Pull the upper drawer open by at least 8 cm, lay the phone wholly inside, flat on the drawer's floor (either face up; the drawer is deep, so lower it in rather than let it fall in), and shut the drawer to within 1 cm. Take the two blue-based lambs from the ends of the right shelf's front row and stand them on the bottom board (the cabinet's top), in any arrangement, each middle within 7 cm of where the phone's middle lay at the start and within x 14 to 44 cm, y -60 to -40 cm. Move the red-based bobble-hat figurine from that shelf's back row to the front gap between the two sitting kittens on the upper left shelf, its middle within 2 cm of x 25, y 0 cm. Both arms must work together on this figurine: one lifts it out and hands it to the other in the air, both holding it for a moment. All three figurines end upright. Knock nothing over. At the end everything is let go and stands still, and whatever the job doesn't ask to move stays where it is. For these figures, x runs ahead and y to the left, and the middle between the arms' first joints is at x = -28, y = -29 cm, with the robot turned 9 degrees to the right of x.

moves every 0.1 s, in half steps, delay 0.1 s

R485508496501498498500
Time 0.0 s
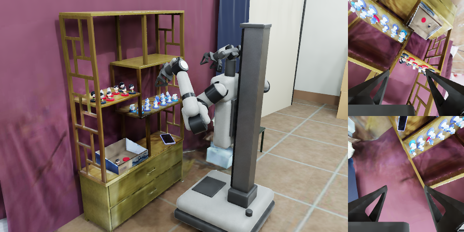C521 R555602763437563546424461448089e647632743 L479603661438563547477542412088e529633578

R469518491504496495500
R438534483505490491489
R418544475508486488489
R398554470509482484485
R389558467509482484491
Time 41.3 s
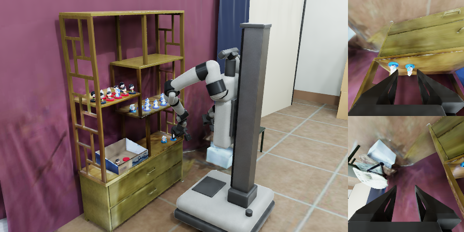C521 R562715776486582555403499477043e615601762 L504724741468587537427502432044e498615667

L502492486
L494498492
L493500496
L493500496
L493500496
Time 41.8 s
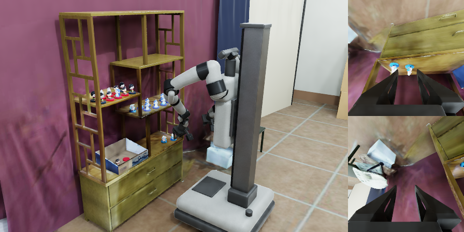C521 R562715776486582555403499477043e615601762 L506723739468587537427502432044e497613666

L495500496
hold
hold
hold
hold
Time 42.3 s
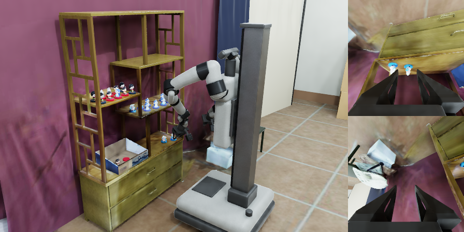C521 R562715776486582555403499477043e615601762 L505723738467587536427501431044e497613666

hold
hold
hold
hold
hold
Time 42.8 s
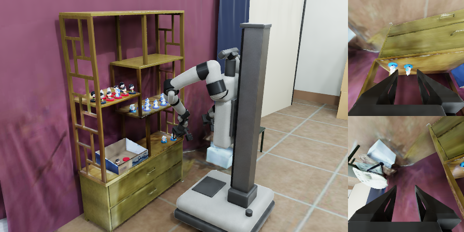C521 R562715776486582555403499477043e615601762 L505723738467587536427501431044e497613666

hold
hold
hold
hold
hold
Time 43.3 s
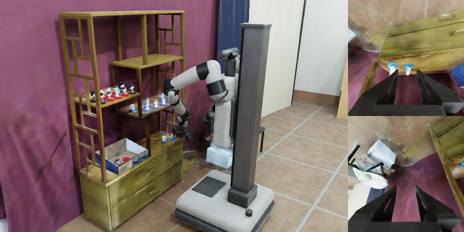C521 R562715776486582555403499477043e615601762 L505723738467587536427501431044e497613666

done
